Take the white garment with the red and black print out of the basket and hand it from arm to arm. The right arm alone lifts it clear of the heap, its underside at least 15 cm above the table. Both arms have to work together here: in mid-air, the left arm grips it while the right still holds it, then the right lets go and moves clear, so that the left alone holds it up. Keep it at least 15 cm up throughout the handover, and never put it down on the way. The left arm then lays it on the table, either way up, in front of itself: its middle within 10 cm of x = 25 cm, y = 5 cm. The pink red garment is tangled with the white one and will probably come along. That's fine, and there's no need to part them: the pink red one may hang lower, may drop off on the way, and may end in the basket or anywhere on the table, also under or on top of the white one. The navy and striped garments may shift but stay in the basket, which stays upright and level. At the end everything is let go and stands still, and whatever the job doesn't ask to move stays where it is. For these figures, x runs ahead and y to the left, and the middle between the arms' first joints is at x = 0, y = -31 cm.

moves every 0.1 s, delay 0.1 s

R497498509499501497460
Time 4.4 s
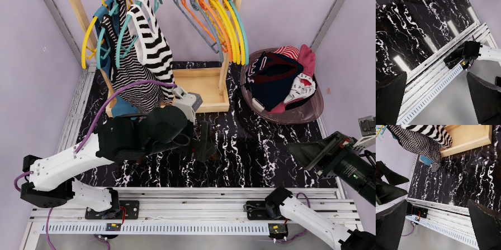C560 R563628316452528583574563522088 L510650326569556545571458444088

R493497518499503495460
R487495536498506490460
R483493552497508485487
R484493568496510482492
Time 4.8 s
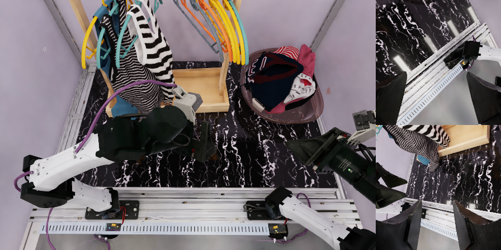C560 R561628321455533583577561519041 L510650326569556545571458444088

R487493578497510481500
R495497582497510482500
R494497576499502483500
R500498573500500485500
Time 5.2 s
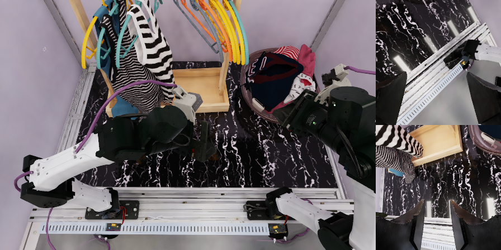C560 R557631345475550583589545499037 L510650326569556545571458444088

R510499573501503485500
R518503572500504486500
R520507571499502487500
R527509567499502488500
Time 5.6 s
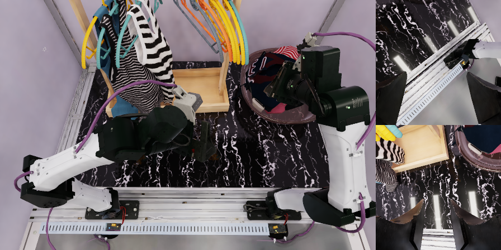C560 R559637368487562577595531492037 L510650326569556545571458444088

R531512565499502489500
R535515562499501490500
R537519560498501490500
R541521557498501491500
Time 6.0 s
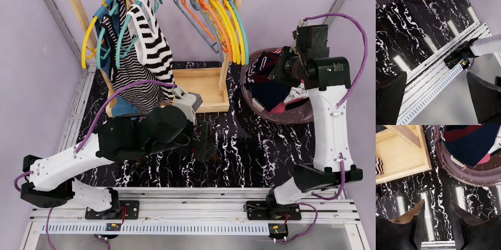C560 R569646388497570572597520484037 L510650326569556545571458444088

R543523555498501491500
R546525550498500492500
R549527547498500492500
R552528543498500493500
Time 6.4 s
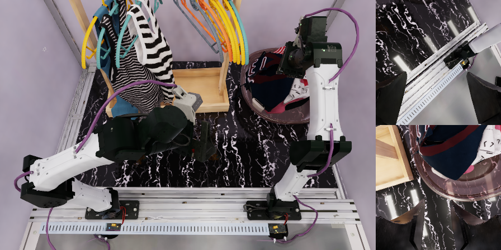C560 R583658403504577564597512479037 L510650326569556545571458444088

R553530540498500493500
R554532536497500494500
R555534533497500494500
R551531528498499495500
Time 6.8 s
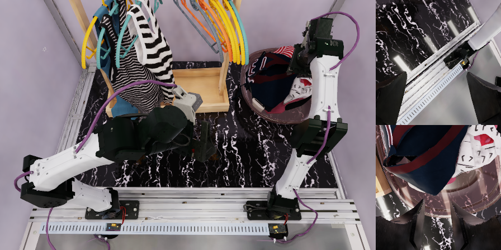C560 R599672414510582557597506475037 L510650326569556545571458444088

R547528522499499495500
R537519517500498496500
R530511515502498496500
R521503513503498497500
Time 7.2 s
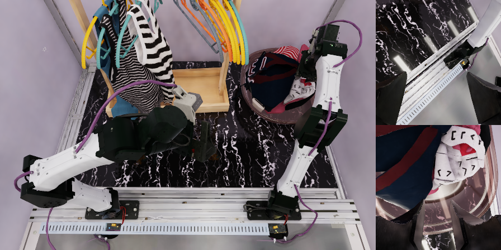C560 R613685419512586550596502473037 L510650326569556545571458444088

R516500510503498497500
R511496508503498498500
R507493507504498498500
R505493505504498498500
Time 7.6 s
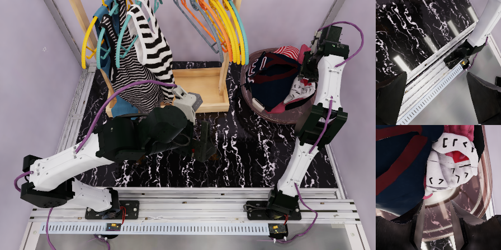C560 R617687421513586550596501474037 L510650326569556545571458444088

R504493504503499498500
R504493504503499498500
R504494503503499499500
R504494503503499499500
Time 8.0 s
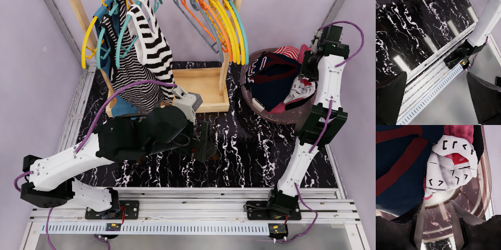C560 R617687421513585551597501474037 L510650326569556545571458444088

R504494503503499499500
R504494503503499498500
R505494503503499498500
R504494502
R504495501
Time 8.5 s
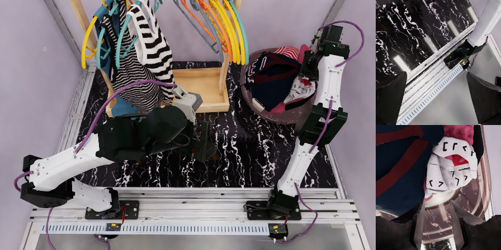C560 R617687422513585551597501475037 L510650326569556545571458444088

R503495501
R503495500
R503495500
R503495500
R503495500
R503495500
R503495500
R503496500
R501496500
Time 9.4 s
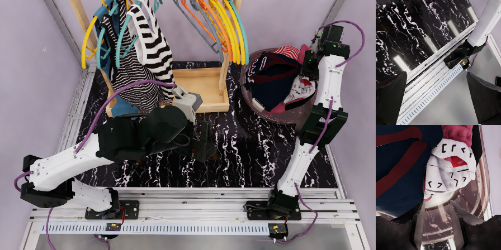C560 R618687422513584552597500475037 L510650326569556545571458444088

R500496500
R499495500
R499495499
R499509503499499500500
R499523506498499501500
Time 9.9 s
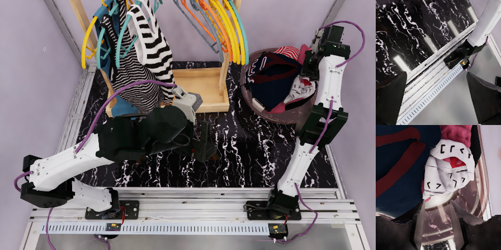C560 R618687422513584552597500475037 L510650326569556545571458444088

R499528507
R499532507
R499528508499499500500
R500523509
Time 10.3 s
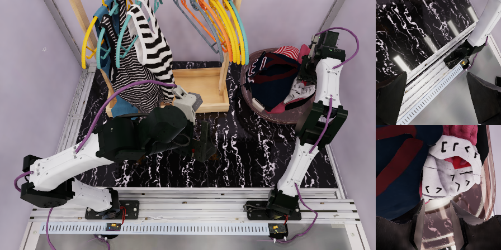C560 R618696422512586549597500475037 L510650326569556545571458444088

R500516509
R499511508
R498511505
R498508505
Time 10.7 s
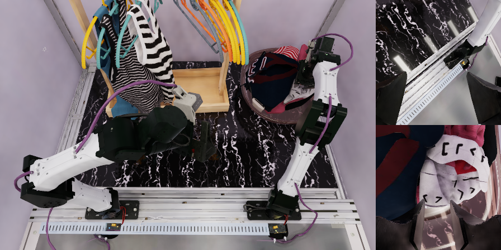C560 R618702423512587549597500475037 L510650326569556545571458444088

R498508504
R498506503
R498506503
R498507503
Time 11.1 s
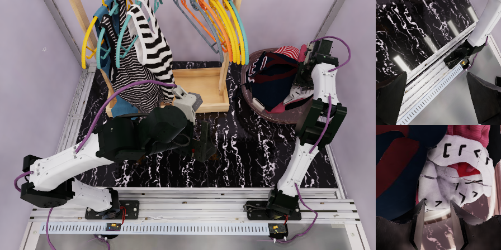C560 R618705424512586549597501476037 L510650326569556545571458444088

R498505502
R498504502
R498503502
R498502502
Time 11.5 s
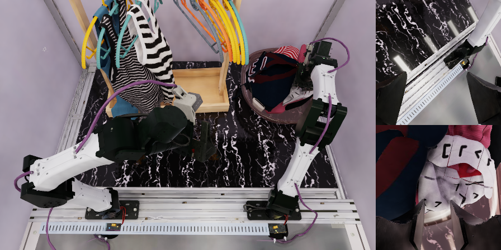C560 R618706424512586549597501476037 L510650326569556545571458444088

R498501502
R499501502
hold
hold
R499501502
R499501502
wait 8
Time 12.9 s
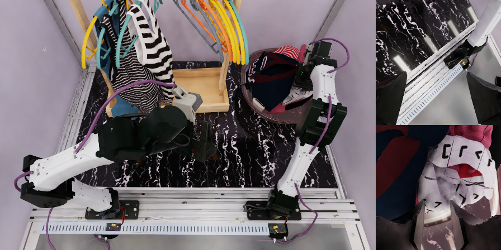C560 R618706424511586550597501476037 L510650326569556545571458444088

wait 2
R501500500500500500463
R501500500500500500463
R501500500500500500470
R500503499498500500486
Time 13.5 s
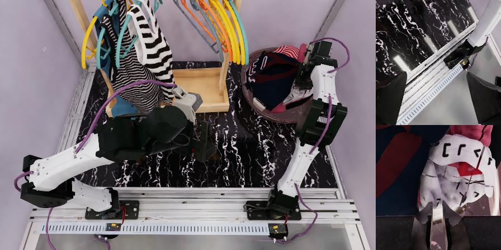C560 R618706425512585551597501476015 L510650326569556545571458444088

R499503499498500500487
R499503499498500500487
R500503499
R501503499
R501503499
R500503499
R501502499
R501503499
R500503499
R500503499
R500503499
R500503498
R500503499
R500502499
R500502499
R501497498499500500490
R502491497
R503481497501500500490
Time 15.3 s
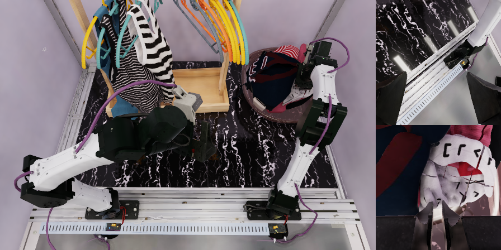C560 R618706425512585551597501476014 L510650326569556545571458444088

R503471496502500500490
R503463496503500499490
R503456495505500499490
R503450494507500499490
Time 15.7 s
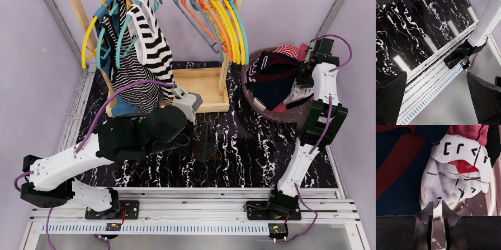C560 R618702424512585551597500477013 L510650326569556545571458444088

R504443493509500499490
R502427491513499498490
R499413489516498498490
R495399487520498497490
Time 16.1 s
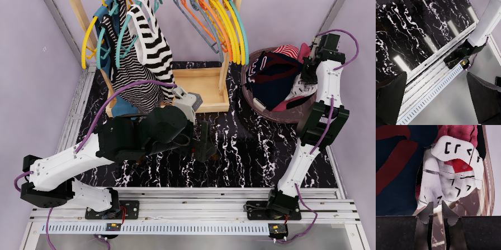C560 R621695424514584553597499477013 L510650326569556545571458444088

R492387486524497496490
R488382483528496496490
R488379482531495496490
R489379479533495495490
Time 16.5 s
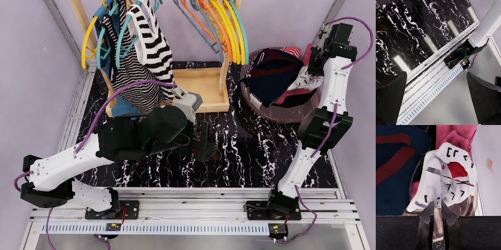C560 R620677422515577563598499478011 L510650326569556545571458444088

R491379478534495494490
R491387480534495494490
R490394484533495494490
R489408489529494495491
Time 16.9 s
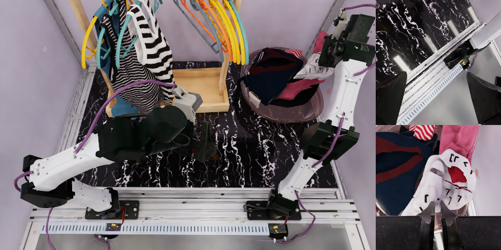C560 R619654415516562577598500479010 L510650326569556545571458444088

R489422491525494496492
R489438493520494497492
R490449493517495498492
R490454492515496498492
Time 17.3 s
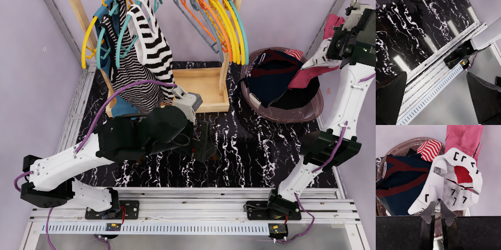C560 R619641414517550585598500481010 L510650326569556545571458444088

R490457492514496498492
R490460492513496499492
R490463493512496499492
R491467493511497499492
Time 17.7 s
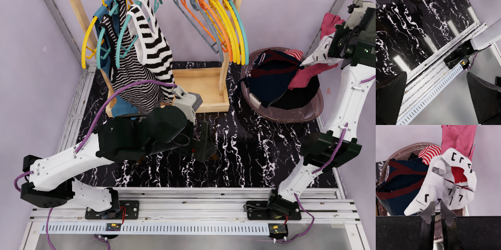C560 R618637414516546587598499482010 L510650326569556545571458444088

R491468493510497499492
R491469493510497499492
R491469492509497500492
R491469492509497500492
